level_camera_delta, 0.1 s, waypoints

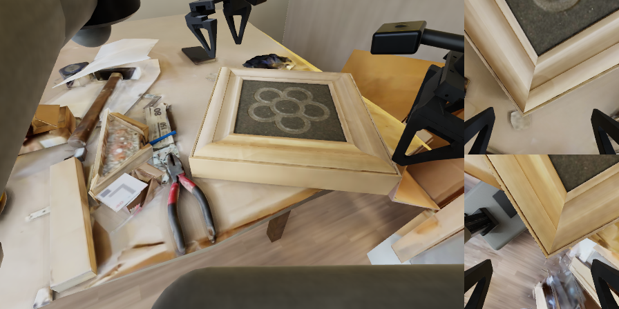R 230 199 221, -17 98 13, 61 0 80, 89. L -16 200 526, 16 98 -13, -61 0 -79, 89. Base. Camera 321, 0 72 69, 100 0 0

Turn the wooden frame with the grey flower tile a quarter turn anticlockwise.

R500499500500500500500 L500500500 B506516500
